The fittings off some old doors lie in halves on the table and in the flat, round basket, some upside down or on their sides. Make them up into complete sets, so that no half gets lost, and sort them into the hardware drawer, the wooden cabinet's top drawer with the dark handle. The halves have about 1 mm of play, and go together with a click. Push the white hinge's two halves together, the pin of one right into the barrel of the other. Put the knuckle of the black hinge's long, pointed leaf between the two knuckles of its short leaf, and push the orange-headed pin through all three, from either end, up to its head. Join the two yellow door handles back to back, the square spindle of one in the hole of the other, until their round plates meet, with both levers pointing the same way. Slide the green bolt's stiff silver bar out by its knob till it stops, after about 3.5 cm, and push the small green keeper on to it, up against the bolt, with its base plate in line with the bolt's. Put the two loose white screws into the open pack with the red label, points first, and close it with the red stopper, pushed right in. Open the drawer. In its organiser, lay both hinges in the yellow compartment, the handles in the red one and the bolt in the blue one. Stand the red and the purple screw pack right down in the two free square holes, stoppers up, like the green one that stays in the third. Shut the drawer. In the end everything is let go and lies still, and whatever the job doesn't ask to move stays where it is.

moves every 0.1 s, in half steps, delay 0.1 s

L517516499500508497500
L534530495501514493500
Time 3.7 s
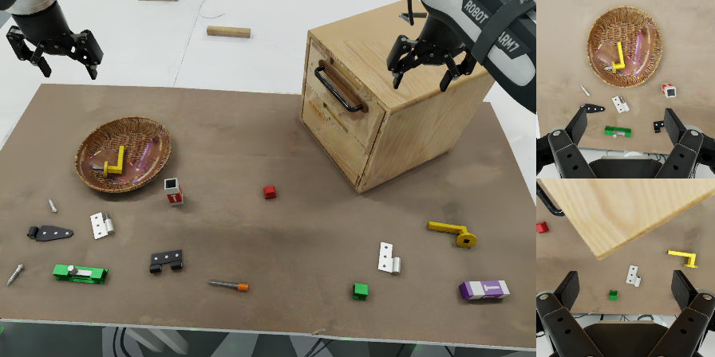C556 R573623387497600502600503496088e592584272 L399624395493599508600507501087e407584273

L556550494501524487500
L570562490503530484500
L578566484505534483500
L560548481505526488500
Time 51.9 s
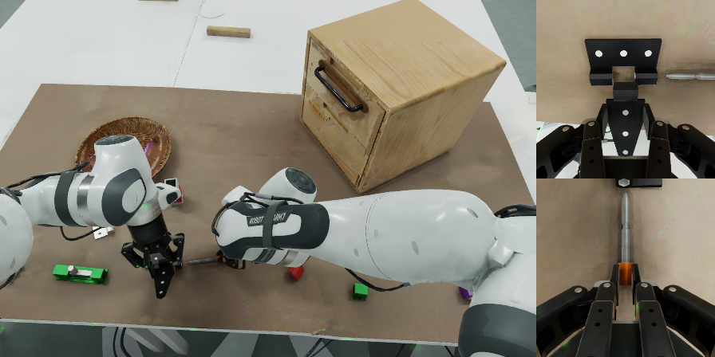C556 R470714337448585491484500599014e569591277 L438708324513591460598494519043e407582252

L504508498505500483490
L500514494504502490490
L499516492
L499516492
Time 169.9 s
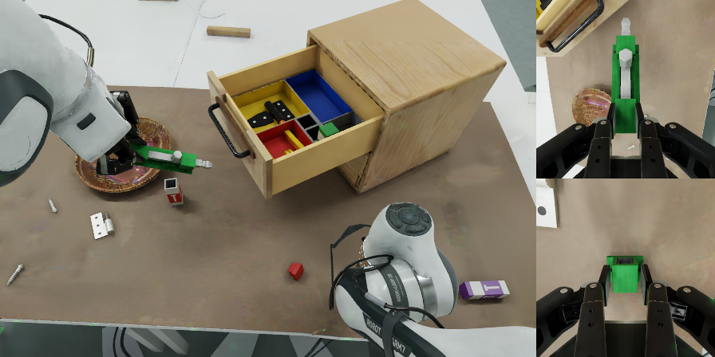C556 R555713317500600499485500401032e584586219 L445622345509594532498532405024e401591215

hold
hold
hold
hold
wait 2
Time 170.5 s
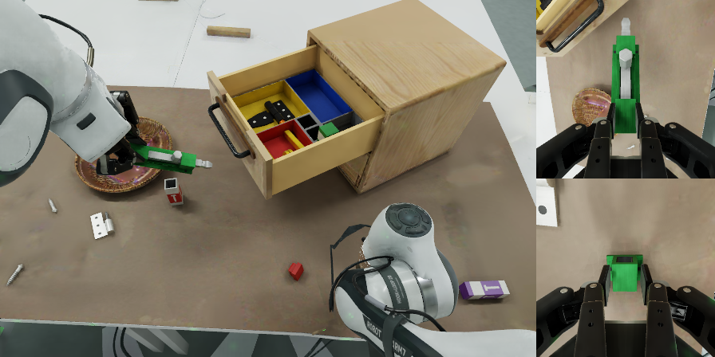C556 R555713317500600500485500401032e584586219 L445622345509594532498532405024e401591215

hold
R500500500500500500481
R500500500500500500481
R500500500500500500482
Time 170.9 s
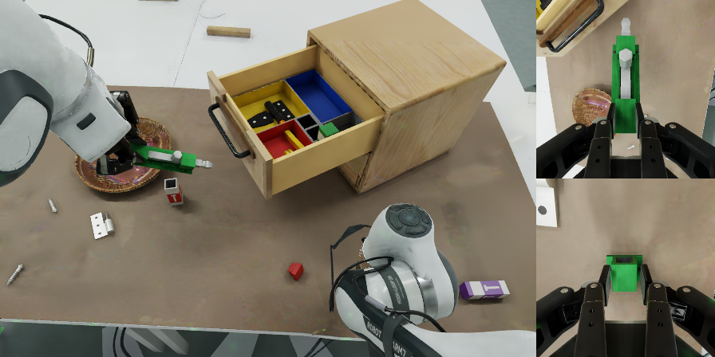C556 R555713316500600500485500401024e585586218 L445622345509594532498532405024e401591215

R500500500500500500489
R500500500500500500489
R500500500500500500489
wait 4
R500488500
R500474500
R500446500
R501422499e498528436
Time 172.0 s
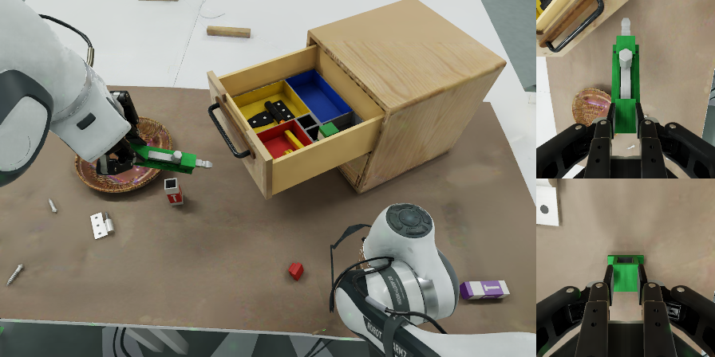C556 R555711317500600501485501401024e585587216 L445622345509594532498532405024e401591215

R500416500e496530438
R501422501
R507446501
R509468502
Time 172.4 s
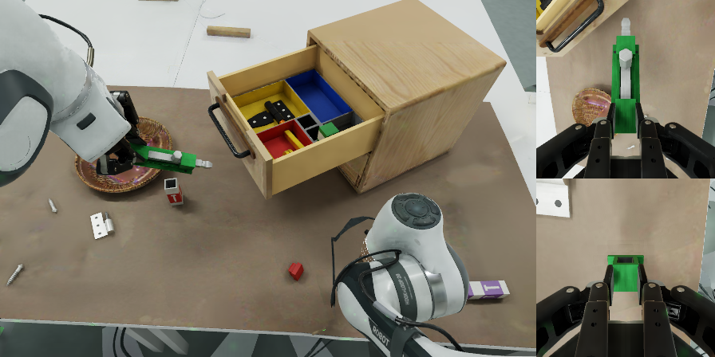C556 R554701316500600502484502401024e586590209 L445622345509594532498533405024e401591215

R509482502
R509490502494500500490
R509492502493500499490
R507492504493500499490
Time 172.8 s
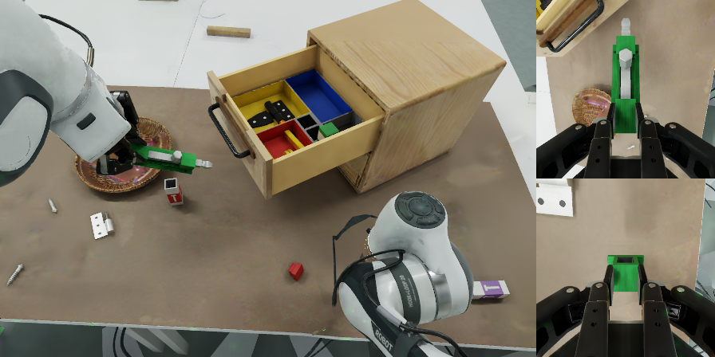C556 R554700316500600502484502401024e585591207 L445622345509594532498532405024e401591215

R506492505
R500494506
R497498503
hold
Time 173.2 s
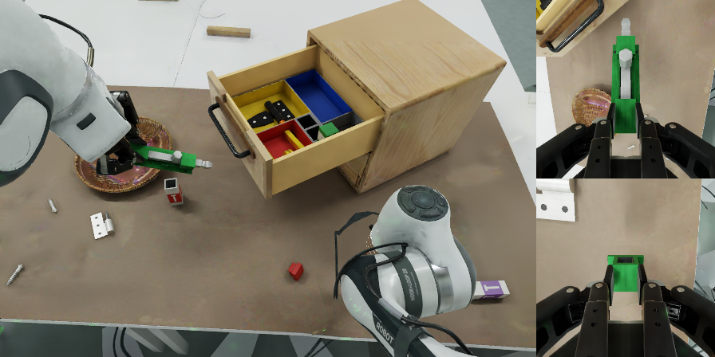C556 R555699317500600500484500401024e585591207 L445622345509594532498533405024e401591215

R497504500
R497504500
hold
hold
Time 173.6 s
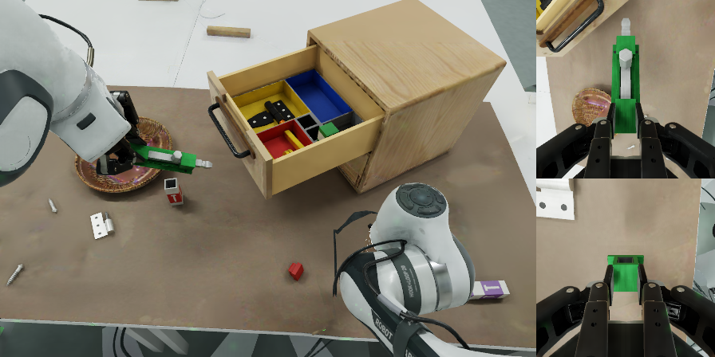C556 R555699316500600499484499401024e584591208 L445622345509594532498533405024e401591215

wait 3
R486484501500498506490 L516510491496498502490
R472470502499494513490 L533520481490496502490
R449454503494492522490 L556532467482494503490
R428446500492490530490 L574540456475490502490
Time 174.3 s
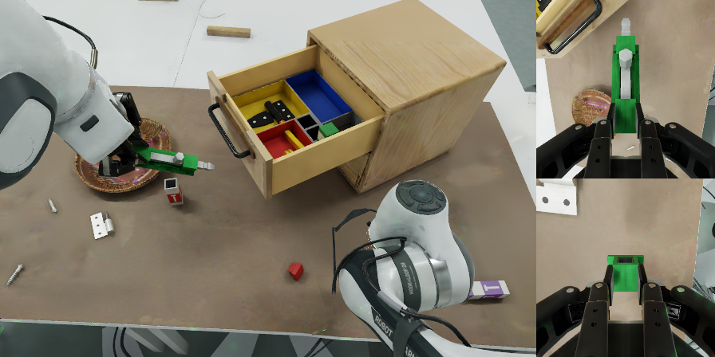C556 R553696318498600499487499401024e585590209 L447623344509595531497531405024e401591215

R412442497489488533490 L583542451470488503490
R403444497489488536490 L585540450468488503490
R399448499488488538490 L586534451468486503490
R398450500488488538490 L586530451466486505490
